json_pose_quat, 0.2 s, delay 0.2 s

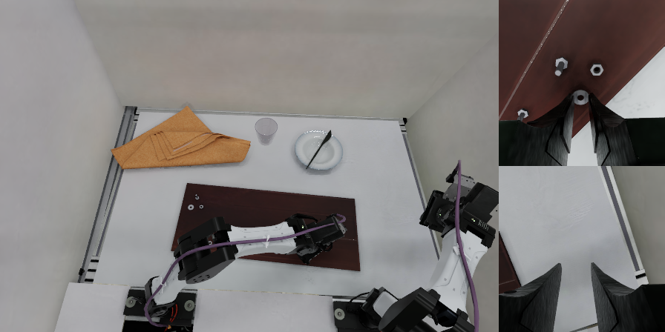R 248 -459 168, 60 -19 -77, -32 -95 -2, 31. L 173 -125 28, 23 -33 -92, -82 -57 0, 19. Camera -102 37 995, 51 3 -86, 5 -100 0
{"right": {"position": [0.248, -0.459, 0.168], "rotation": [0.047, 0.928, -0.157, 0.333], "gripper": 0.031}, "left": {"position": [0.173, -0.125, 0.028], "rotation": [0.094, 0.868, -0.452, 0.183], "gripper": 0.019}}

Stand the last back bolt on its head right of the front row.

{"right": {"rotation": [0.049, 0.928, -0.156, 0.334], "gripper": 0.032}, "left": {"position": [0.176, -0.119, 0.051], "rotation": [0.092, 0.870, -0.446, 0.187], "gripper": 0.032}}
